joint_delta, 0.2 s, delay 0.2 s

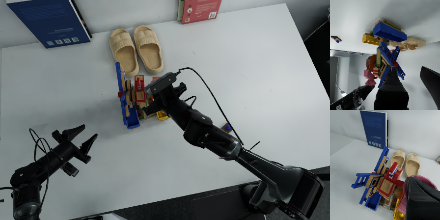R joints 43 92 -78 -42 24 49, 392 -7 284, 80 36 -48, 41 -91 -1, 0. L joints 22 74 -40 -72 58 -72, 309 230 191, 59 -63 -50, 74 68 1, 47. Camera 118 13 930, 29 -6 -96, -19 -98 0

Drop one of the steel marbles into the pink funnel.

R575516477437570588500 L500500500500500500501
